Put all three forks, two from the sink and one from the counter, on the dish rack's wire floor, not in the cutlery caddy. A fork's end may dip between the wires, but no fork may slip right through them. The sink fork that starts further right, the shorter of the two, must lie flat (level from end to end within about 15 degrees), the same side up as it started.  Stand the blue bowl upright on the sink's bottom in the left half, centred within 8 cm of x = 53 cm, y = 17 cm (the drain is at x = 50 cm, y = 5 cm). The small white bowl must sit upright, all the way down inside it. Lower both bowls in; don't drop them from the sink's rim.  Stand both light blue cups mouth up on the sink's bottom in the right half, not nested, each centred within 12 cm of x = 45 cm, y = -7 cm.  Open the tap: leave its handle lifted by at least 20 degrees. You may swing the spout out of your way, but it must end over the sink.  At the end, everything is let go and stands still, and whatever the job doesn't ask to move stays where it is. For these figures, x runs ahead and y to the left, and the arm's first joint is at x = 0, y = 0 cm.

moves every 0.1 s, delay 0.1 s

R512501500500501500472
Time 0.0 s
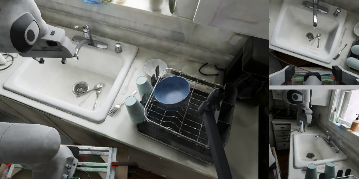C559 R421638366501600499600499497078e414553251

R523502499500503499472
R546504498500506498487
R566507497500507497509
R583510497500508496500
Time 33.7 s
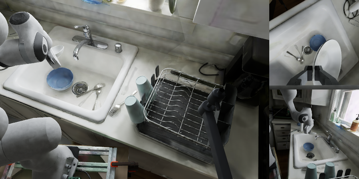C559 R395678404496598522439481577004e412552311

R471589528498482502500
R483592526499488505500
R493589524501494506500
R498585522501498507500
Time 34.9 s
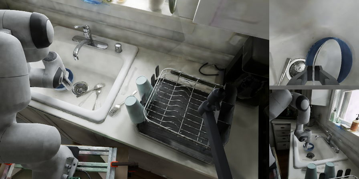C559 R388733407485598515430479569004e413588355

R497491516504498502500
R498492515503498501500
R499493513503499501500
R499495509
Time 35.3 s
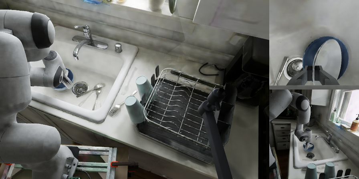C559 R388732409484597517429477567004e414588355

R498497504
R498499500
R498500498
R499500498
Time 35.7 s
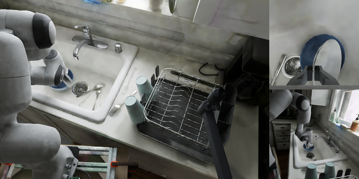C559 R388731411483597518429476566004e415588355

hold
hold
hold
hold
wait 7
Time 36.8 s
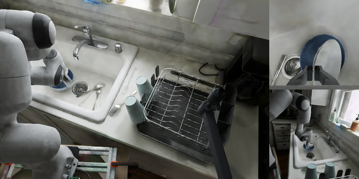C559 R388731411483597518430476567004e415588355

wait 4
R502502501
R502505500
R502507500
R501509500
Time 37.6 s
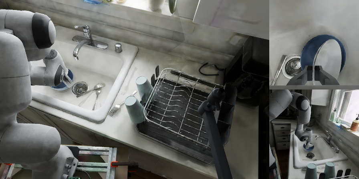C559 R388732411484597517430476567004e415589355

R501512501
R500512501
R500513502
R500514504
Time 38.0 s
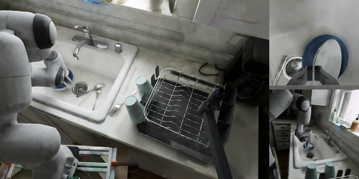C559 R389734409484597517430477567004e415590356

R500513505
R500514507
R499514508
R499514509
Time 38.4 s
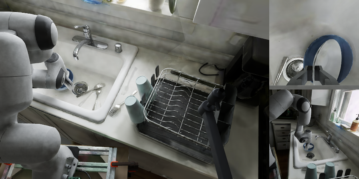C559 R389736408484597517429477567004e415592357

R499515509
R499516509
R498515509
R498516509
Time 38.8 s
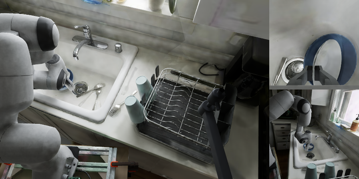C559 R389738408484597517429477567004e415594358

R498516509
R498515509
R498513509
R498512509
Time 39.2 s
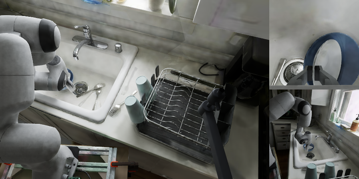C559 R389741408484597517429477567004e415596359

R498511509
R498510509
R498510509
R498510509
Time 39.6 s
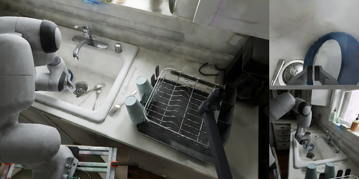C559 R389742408484597517429477567004e415597360

R498511509
R498511509
R499511508
R499511508
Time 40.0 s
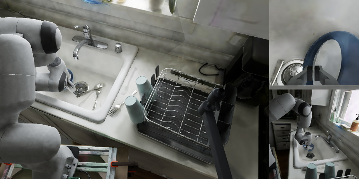C559 R389743409484597517429477567004e415598360

R498512508
R498513508
R498513508
R498512507
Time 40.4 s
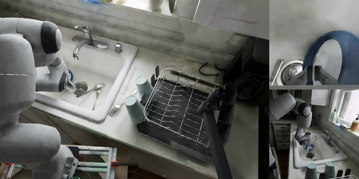C559 R389744409484597517429476567004e415599360

R500500500
hold
hold
hold
R500500500500500500514
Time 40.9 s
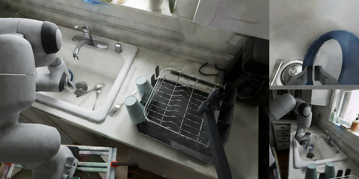C559 R389744409484597518430476567004e415599360

R500500500500500500514
R501500500500500500510
hold
hold
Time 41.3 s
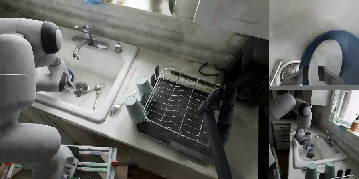C559 R389743409484597518430476567018e415599360

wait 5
R502492497
R503483496
R504473494
R505463493499500499500
R503446493497500498500
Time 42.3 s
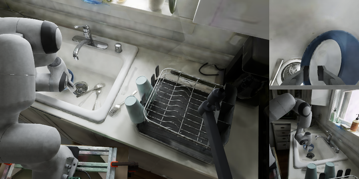C559 R390741409484597518430476567017e415595358

R501432492495500497500
R499413492494500495500
R497400490493500494500
R496391488493500493500
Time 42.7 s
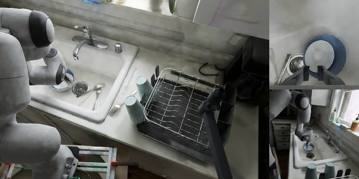C559 R390727410486598514429480568017e414583351

R495388485493501492500
R498390484494501492500
R501393483494501493500
R512407484495501494500
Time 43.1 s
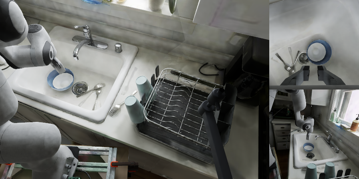C559 R389692409494600506429492570017e411561329

R522419485495502495500
R538439487496503496500
R550454488497503497500
R568473490498504498500
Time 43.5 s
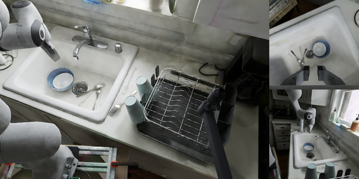C559 R398671407499600501432499573017e413552313

R581486491499503499500
R587495491499503500500
R587500492499503500500
R576502495500502500500
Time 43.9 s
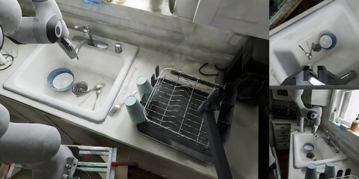C559 R425669406501600500437500578017e418550309

R564504499500501501500
R544511509
R529517520500499501500
R511525535
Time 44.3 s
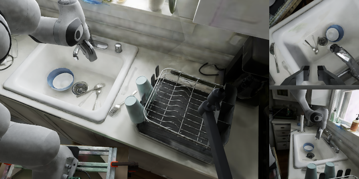C559 R444670404501600499440501580017e422551312

R498532546
R487531544
R479527539
R467517526
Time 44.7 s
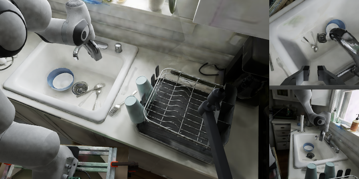C559 R445679413502600499439502579017e423555321

R458507515
R451500509
R447496505
R445496505
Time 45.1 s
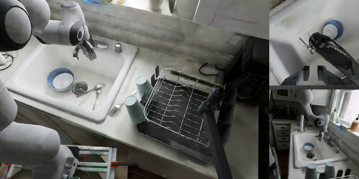C559 R434682416501600498439502579017e421557325

R444496504
R440496507
R437496509
R437496512
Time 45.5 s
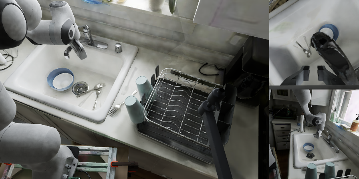C559 R422681417501600499440501580016e418558326

R438497515
R446498516
R454500515
R466501512
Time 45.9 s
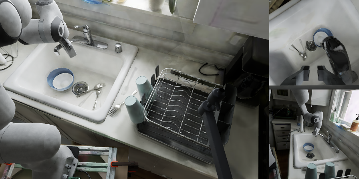C559 R410680420501600501440500580016e415558326

R475502509
R480502506
R482502505
R482502505
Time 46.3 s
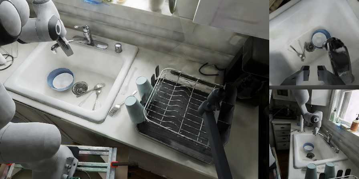C559 R408680422501600501440500580016e414559327

R484502504
R487502502
R491502501
R494502500
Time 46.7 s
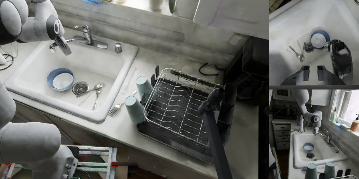C559 R405680423501600500439500579016e414559328

R496501501
R498501501
hold
hold
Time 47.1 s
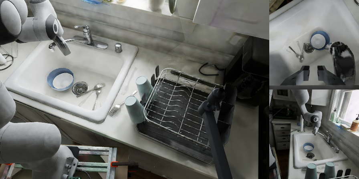C559 R404681422501600499438501579016e414559328

hold
R510500494
R521499487500502500500
R542499474500503501500
R562497461501504501500
R574496453502505501500
R576493449503505501500
R561497453503504501500
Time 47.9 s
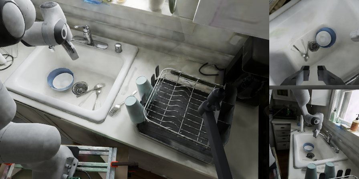C559 R421684414501600497442503582016e417558326

R545503460503504501500
R523518473503503502500
R508530483503503502500
R501553491503503502500
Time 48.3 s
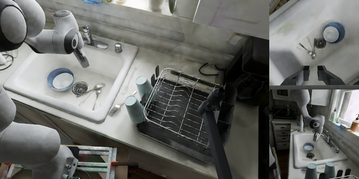C559 R430688407501600498445503584016e421558326

R499573496502504502500
R501590497502506501500
R503599499501507501500
R506597502501506501500
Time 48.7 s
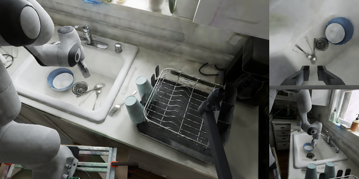C559 R428711404501600499448502585016e421569339

R508592506502505501500
R509577509502504500500
R510564510503503500500
R510544510503502500500
